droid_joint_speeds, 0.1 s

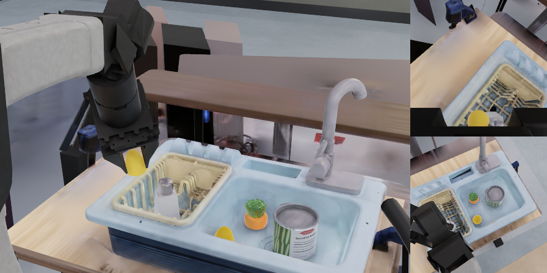R joints 9 79 72 -46 -11 -30, 329 59 145, 55 27 -79, 62 -77 16, 25. Camera -241 -310 520, 82 37 -44, 41 -91 0

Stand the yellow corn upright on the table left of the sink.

[0.57, 0.56, 0.36, 0.03, -0.07, -0.11, 1.00]
